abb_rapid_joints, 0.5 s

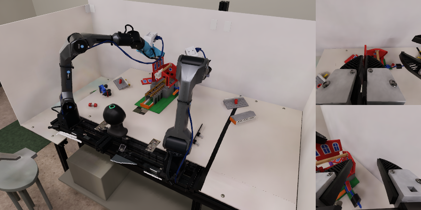R joints 6 108 -70 -64 -35 36, 527 -93 336, 75 62 -25, 66 -71 25, 70. L joints -36 104 -88 38 39 -53, 479 69 347, 78 -7 -62, -5 -100 5, 5. Camera -543 -509 840, 71 40 -57, 49 -87 0
T_ROB_R: MoveAbsJ [6.1,108.0,-69.9,-64.0,-34.8,36.2], vmax, fine, tool0;
T_ROB_R: g_MoveTo 70.3;
T_ROB_L: MoveAbsJ [-35.9,103.8,-88.2,37.6,38.6,-53.2], vmax, fine, tool0;
T_ROB_L: g_MoveTo 5.3;

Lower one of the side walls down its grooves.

T_ROB_R: g_MoveTo 69.5;
T_ROB_L: MoveAbsJ [-35.9,103.3,-88.4,39.0,38.6,-54.1], vmax, fine, tool0;
T_ROB_L: g_MoveTo 0.0;
